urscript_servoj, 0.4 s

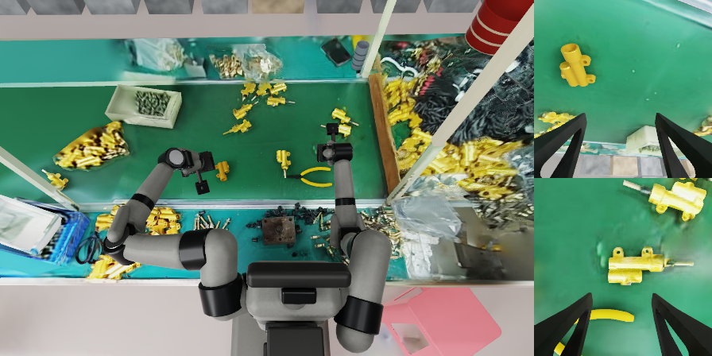R joints -13 0 0 -97 4 78 0, 586 -173 76, 53 4 -85, 6 -100 -1, 62. L joints -32 66 -31 -105 -64 -43 -53, 486 322 127, 36 12 -93, -30 95 0, 72. Camera -114 44 1196, 46 2 -89, 2 -100 -1
servoj([-0.2222, -0.0038, 0.0010, -1.7008, 0.0719, 1.3531, -0.0021]) # right
rq_move(81) # right
servoj([-0.5540, 1.1577, -0.5439, -1.8311, -1.1179, -0.7563, -0.9222]) # left
rq_move(50) # left

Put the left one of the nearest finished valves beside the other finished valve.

rq_move(78) # right
servoj([-0.5632, 1.1897, -0.5359, -1.8388, -1.1100, -0.7741, -0.9011]) # left
rq_move(48) # left
